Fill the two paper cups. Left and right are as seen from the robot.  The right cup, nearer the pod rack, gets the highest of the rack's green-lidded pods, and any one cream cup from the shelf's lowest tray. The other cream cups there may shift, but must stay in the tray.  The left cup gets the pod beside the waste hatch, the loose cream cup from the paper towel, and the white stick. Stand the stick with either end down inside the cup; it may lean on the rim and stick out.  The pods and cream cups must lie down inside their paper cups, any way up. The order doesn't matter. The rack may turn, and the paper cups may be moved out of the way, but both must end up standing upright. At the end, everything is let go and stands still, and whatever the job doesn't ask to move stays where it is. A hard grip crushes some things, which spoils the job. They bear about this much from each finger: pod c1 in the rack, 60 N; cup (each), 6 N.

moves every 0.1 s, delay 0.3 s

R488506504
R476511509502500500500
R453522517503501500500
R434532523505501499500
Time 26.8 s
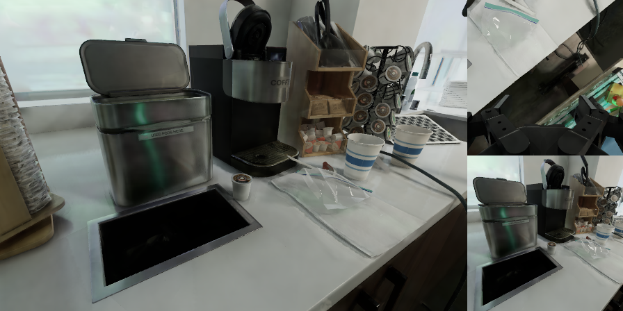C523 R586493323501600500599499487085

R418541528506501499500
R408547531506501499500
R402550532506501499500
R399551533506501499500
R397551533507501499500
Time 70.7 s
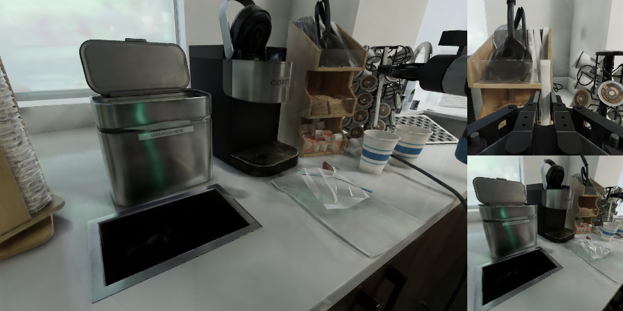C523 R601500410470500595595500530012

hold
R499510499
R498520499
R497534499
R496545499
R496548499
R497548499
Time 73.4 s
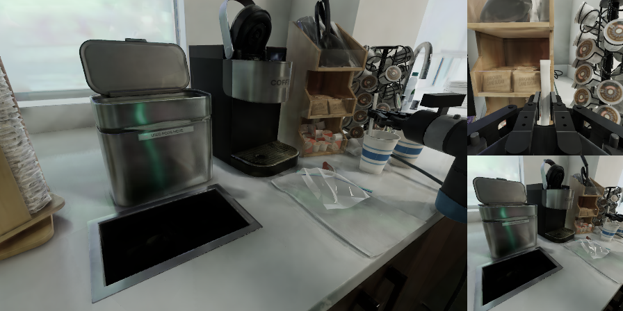C523 R601529408470500596596500530012

R500499500500500500521
R500499500500500500506
hold
hold
hold
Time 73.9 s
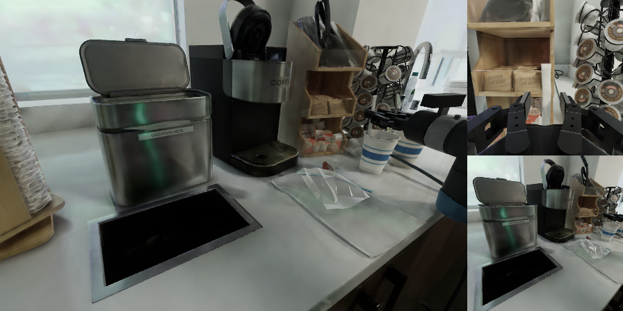C523 R601529408470500595595500530039

R504497488
R508494477500500499500
R504496469497491491500
R498497464495483483500
R489501469492476476500
R483504474491470471500
R478506479490467469500
R476507482489466467500
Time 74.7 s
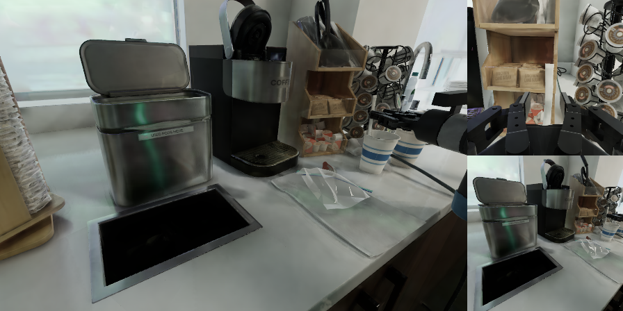C523 R601528402465505593593495536039

R475508484489465467500
R474508485489465467500
R473509485489464466500
R472509485488462464500
R470510484488460463500
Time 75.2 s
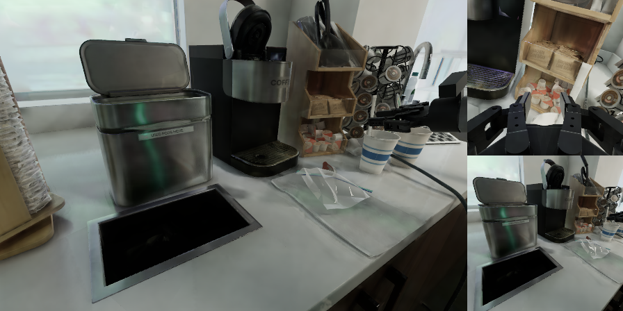C523 R595530396443530576572475564039

R470510483487458461500
R469511481486457460500
R470511481486457460500
R471511481486458461500
R474511483487459463500
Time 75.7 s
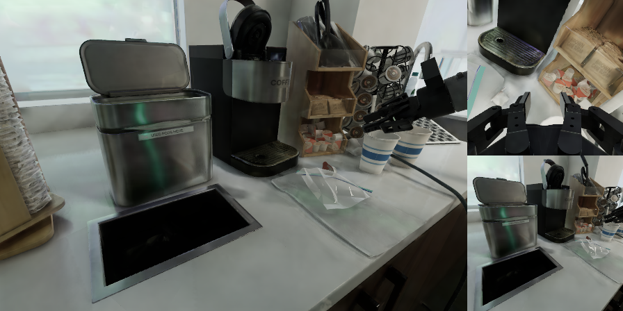C523 R588534394437561548534466588039

R476514487488461464500
R477518490488463465500
R479525494489465467500
R481532498489468468500
R484531501491473474500
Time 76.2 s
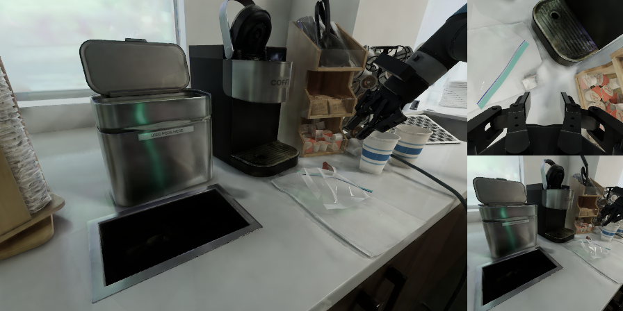C523 R580538390451586515487476596039

R488529502493479479500
R491521503495486486500
R495514502497491492500
R497509502498495495500
R498505502499497498500
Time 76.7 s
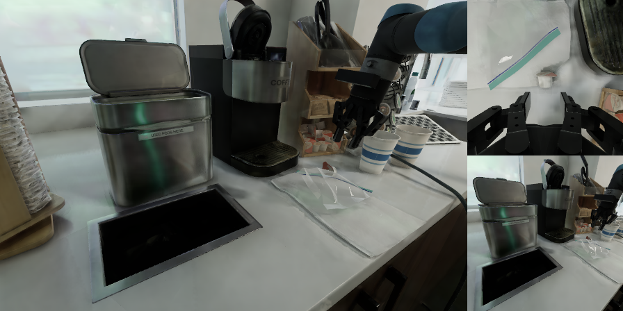C523 R574546389480598492452497588039

R499503502
R499502501
R499502501
hold
hold
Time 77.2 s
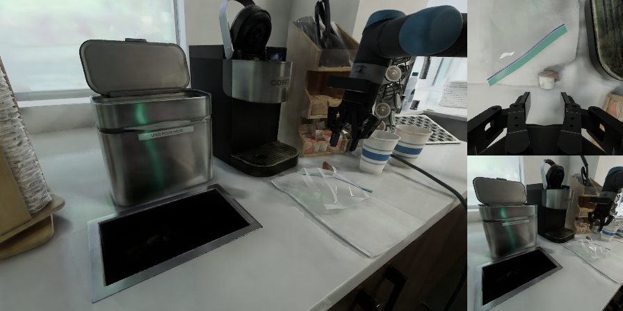C523 R574548389484598490448500585039

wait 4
R499508500
R498517500
R496531498500499500500
R494542497
R494543496
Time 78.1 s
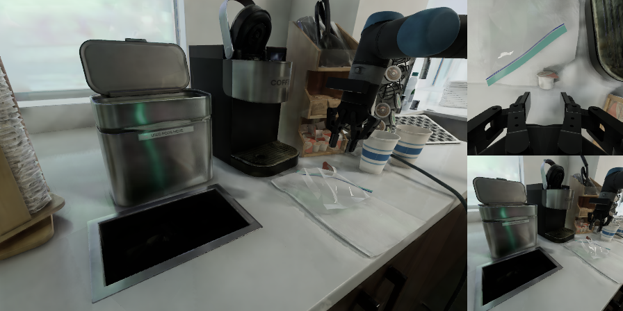C523 R574549390484598490448500585039

R494541496
R495535495
R496530495
R497522496
R498515497
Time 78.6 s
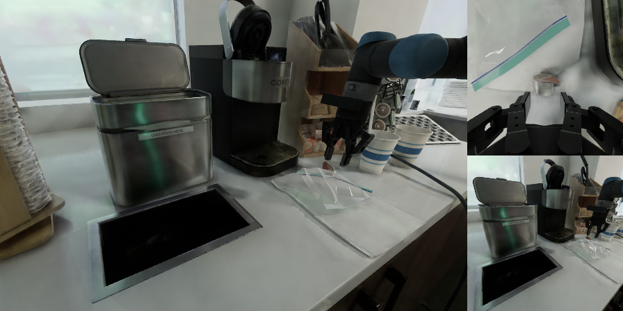C523 R572560389484598490447500585039

R499509498
R499505498
R500503498
R500502498
R500501498
